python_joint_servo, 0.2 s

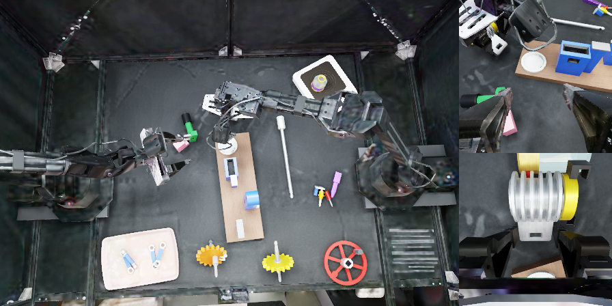R joints -22 40 -21 -7 72 -93, 215 4 31, 9 -5 -99, -24 -97 3, 42. L joints 6 -22 68 -32 -20 25, 74 145 134, 28 -83 -49, -94 -33 2, 55. Camera -158 24 1053, 23 -1 -97, -4 -100 0
right.servo_j([-0.379, 0.698, -0.369, -0.118, 1.254, -1.625])
right.gripper.move(0.042)
left.servo_j([0.110, -0.381, 1.188, -0.563, -0.355, 0.436])
left.gripper.move(0.055)

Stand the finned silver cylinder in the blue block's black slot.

right.servo_j([-0.359, 0.566, -0.152, -0.186, 1.131, -1.739])
right.gripper.move(0.000)
left.servo_j([0.119, -0.433, 1.111, -0.502, -0.157, 0.237])
